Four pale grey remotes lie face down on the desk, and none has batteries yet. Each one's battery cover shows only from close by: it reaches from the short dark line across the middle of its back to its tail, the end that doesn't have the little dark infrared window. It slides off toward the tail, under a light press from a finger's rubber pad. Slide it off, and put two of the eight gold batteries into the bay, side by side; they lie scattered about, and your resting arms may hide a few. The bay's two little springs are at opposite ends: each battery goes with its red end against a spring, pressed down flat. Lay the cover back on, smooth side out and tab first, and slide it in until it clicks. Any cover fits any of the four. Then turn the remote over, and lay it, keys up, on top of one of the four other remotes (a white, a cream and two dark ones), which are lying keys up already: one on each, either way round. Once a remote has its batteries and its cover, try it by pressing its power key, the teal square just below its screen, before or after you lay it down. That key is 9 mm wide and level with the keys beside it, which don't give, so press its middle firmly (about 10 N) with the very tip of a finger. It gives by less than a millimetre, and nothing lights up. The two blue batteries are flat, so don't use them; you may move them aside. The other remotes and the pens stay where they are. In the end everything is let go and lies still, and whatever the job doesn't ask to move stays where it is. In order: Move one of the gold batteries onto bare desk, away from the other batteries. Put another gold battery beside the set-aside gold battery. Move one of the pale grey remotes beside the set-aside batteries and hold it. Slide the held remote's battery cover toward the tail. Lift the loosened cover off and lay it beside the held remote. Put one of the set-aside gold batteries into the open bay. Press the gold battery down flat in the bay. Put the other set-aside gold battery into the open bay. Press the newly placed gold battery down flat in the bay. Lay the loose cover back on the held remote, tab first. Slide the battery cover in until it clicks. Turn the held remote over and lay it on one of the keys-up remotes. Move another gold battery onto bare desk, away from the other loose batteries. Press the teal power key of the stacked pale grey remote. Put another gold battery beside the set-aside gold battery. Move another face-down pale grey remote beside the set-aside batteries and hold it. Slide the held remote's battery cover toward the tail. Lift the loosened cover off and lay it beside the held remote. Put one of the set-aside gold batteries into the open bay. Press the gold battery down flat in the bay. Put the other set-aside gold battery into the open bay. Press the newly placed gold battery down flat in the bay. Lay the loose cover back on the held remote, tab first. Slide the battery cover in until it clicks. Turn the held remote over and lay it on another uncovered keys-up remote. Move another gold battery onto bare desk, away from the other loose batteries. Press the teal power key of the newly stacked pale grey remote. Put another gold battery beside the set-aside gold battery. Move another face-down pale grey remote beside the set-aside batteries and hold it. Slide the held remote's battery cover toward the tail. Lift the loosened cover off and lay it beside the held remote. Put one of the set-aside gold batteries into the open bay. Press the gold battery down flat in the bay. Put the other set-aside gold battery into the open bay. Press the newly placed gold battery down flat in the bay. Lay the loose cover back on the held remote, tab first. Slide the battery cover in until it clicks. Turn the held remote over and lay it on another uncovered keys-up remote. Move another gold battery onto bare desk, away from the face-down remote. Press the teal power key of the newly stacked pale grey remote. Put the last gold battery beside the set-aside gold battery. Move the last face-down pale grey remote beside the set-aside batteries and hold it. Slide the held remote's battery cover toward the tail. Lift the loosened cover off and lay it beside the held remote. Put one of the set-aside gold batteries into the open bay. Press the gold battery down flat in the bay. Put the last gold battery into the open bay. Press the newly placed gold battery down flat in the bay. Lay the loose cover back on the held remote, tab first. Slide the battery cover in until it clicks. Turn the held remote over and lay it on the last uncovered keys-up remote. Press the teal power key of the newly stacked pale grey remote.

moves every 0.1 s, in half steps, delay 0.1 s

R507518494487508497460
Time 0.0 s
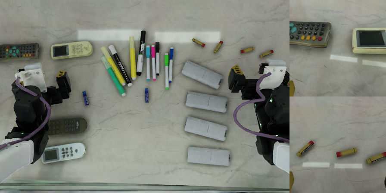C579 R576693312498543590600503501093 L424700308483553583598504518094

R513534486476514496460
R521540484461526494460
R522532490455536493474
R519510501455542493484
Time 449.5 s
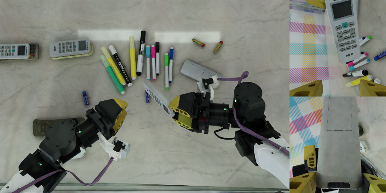C579 R515679278404524512517590460044 L488676280575529559491593465036

R491428521523496517490 L528448522522500459500
R491430521527496516490 L533464524512500468500
R491430521529494517490 L538474525508500475500
R493436520529496515490 L534466526507500480500
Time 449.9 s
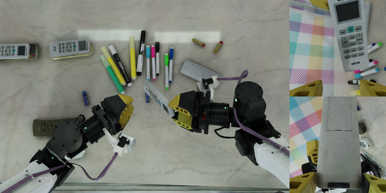C579 R515678278403523511516589456044 L491677283578520560500595468036

R495450514526496512490 L531452531511498480500
R496468507519498508490 L520442528513496480500
R497480505514500505490 L513448519511496480500
R499488504509500502490 L506454515510496483500
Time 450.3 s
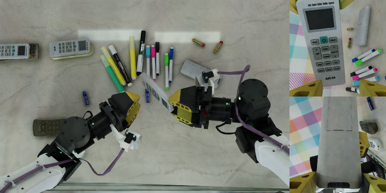C579 R514671280402516511511593465044 L495679285579520558501594466036

R499494502 L506454515510496483500
L504456515510496483500
L504456515510496483500
L504458514511496485500
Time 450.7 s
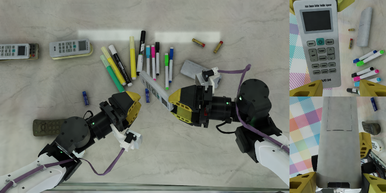C579 R514670281402515511510594468044 L496678285579518558502594467036

L503466510510496489500
L500476508506496492500
L499488504
L501496502
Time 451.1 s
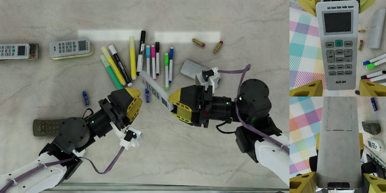C579 R514670281402515511510594468044 L496674287579512560508595470036

hold
hold
L499504498
L499504498
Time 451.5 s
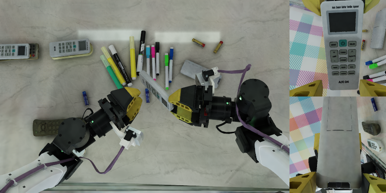C579 R514670281402515511510594468044 L496673287579511560509595471036

L499504498
L499504498
L499504498
L499504498
L499504498
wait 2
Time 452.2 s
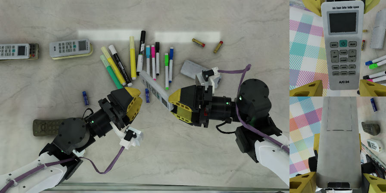C579 R514670281402515512511594468044 L496673287579511560509595471036

L500504500
L500504500
hold
L500504500499500502540
L500504500499500502540
L500504500499500502526
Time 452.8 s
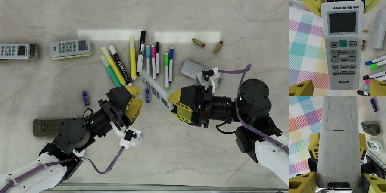C579 R514670281402515512511594468044 L496673287579511560509595471065

L500504500499500502506
hold
hold
hold
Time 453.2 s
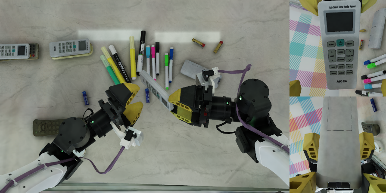C579 R514670281402515512511594468044 L496674287579512560508595470081

L500496500
L503496503
L507496504
L513498509499498498500
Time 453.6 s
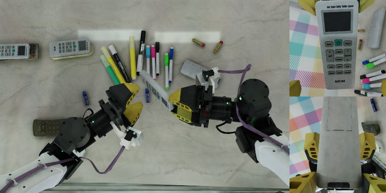C579 R514670281402515512511594468044 L496674287579513560508595470081

L518504512497496497500
L519512518495494497500
L520514520495494497500
L521506524497494495500
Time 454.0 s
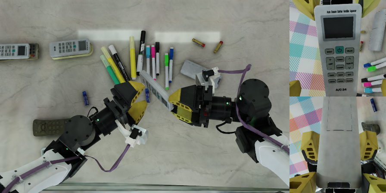C579 R514670281402515512511594468044 L500675288579513560508595469081

L523500525498496494500
L523498525498496494500
L523498523498496494500
L517500518498498494500
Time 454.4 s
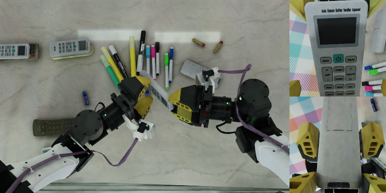C579 R514670281402515512511594468044 L503676291578513561508595469081

L512504513
L504506509
L502502506
L501500504
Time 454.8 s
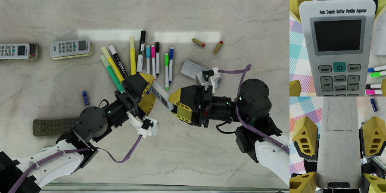C579 R514670281402515512511594468044 L505676293578513562508595469081

L501498504498498494500
L501498504498498494500
L501496504
L501492502
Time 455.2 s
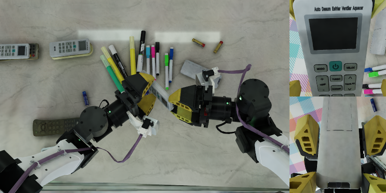C579 R514670281402515512511594468044 L505677293577514562508594468081

L501490502
L501492502
L500496500
hold
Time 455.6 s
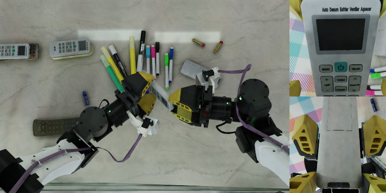C579 R514670281402515512511594468044 L505676294577512562511594469081

hold
hold
hold
L500502500499500502460
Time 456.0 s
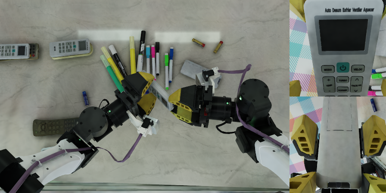C579 R514670281402515512511594468044 L505675294577511562511594469081

L500502500499500502460
L500502500499500502474
L500502500500500500492
L500502500500500500492
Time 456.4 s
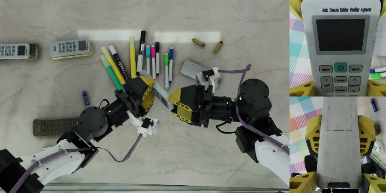C579 R514670281402515512511594468044 L505676294577512562511594469044

L500500500500500500492
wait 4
R502500499500500500518
R502500499500500500518
R500500500500500500513
